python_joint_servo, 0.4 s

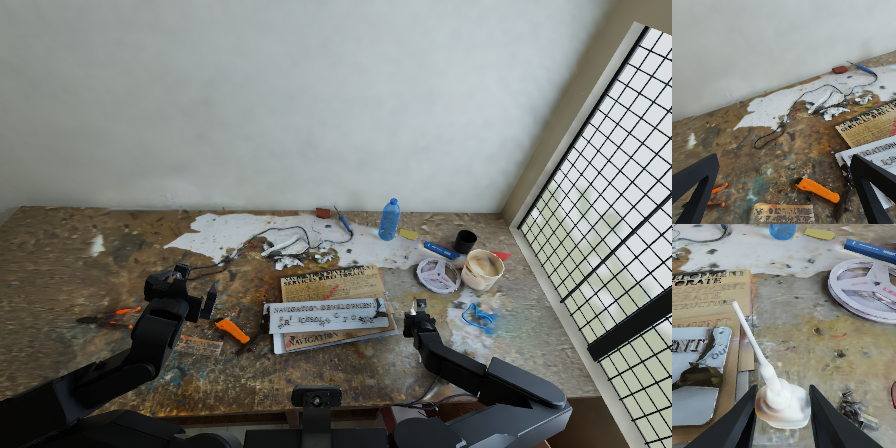R joints -51 66 78 -118 -81 -49 11, 464 -320 81, 84 3 -54, 4 -100 0, 38. L joints 104 -75 -61 141 68 44 -82, 342 305 456, 94 1 -35, -11 -95 -30, 99. Camera -93 -7 1095, 70 -4 -71, -1 -100 4
right.servo_j([-0.887, 1.146, 1.360, -2.053, -1.417, -0.863, 0.200])
right.gripper.move(0.038)
left.servo_j([1.813, -1.315, -1.072, 2.456, 1.187, 0.776, -1.425])
left.gripper.move(0.099)

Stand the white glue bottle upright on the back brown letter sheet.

right.servo_j([-0.913, 1.108, 1.363, -2.072, -1.387, -0.923, 0.234])
right.gripper.move(0.034)
